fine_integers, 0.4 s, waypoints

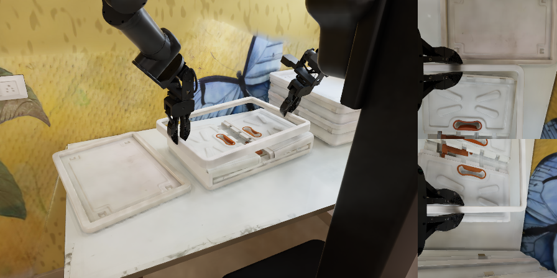R 340 -120 140, 39 9 -92, 17 -99 -3, 18. L 300 355 145, 14 1 -99, 18 -98 2, 18. Camera -527 625 612, 80 -37 -48, -42 -91 0
33980,-12001,13988,-30036,-2432,-6251,1820,30042,35465,14534,31183,2784,2233,1825

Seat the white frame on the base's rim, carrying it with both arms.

33839,-14815,13821,-30457,-1723,-6450,0,32812,32841,13890,31367,1668,2263,0
